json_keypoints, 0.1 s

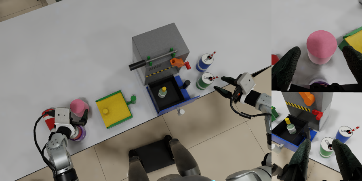R 299 -292 174, 78 43 -46, 48 -88 0, 38. L 396 256 97, 72 -33 -62, -41 -91 1, 74. Camera 175 81 869, 28 -10 -96, -33 -94 0
{"right": {"points": [205.6, -343.5, 229.0, 285.1, -267.1, 173.5, 312.9, -317.7, 173.6]}, "left": {"points": [310.6, 295.4, 171.1, 377.3, 213.2, 97.6, 415.6, 299.0, 96.5]}}

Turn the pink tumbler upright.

{"right": {"points": [205.5, -343.5, 229.0, 284.8, -267.1, 173.4, 312.7, -318.0, 173.4]}, "left": {"points": [318.5, 292.0, 163.6, 384.6, 209.6, 89.7, 423.4, 295.3, 88.8]}}
